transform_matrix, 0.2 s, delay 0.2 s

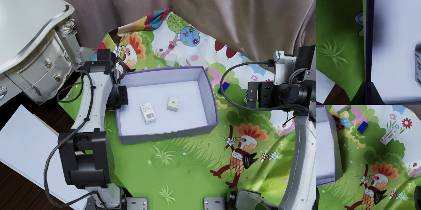R 269 -239 329, 49 0 -87, -2 -100 -1, 98. L 328 199 136, 4 -3 -100, 13 -99 3, 3. Camera -33 51 928, 42 0 -91, -1 -100 -1
right matrix: 0.873 -0.020 0.488 0.269 -0.024 -1.000 0.001 -0.239 0.488 -0.013 -0.873 0.329; gripper: 0.098
left matrix: 0.991 0.129 0.036 0.328 0.130 -0.991 -0.025 0.199 0.033 0.030 -0.999 0.136; gripper: 0.003

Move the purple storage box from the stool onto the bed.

left matrix: 1.000 0.001 -0.021 0.329 0.000 -0.997 -0.074 0.178 -0.021 0.074 -0.997 0.087; gripper: 0.000
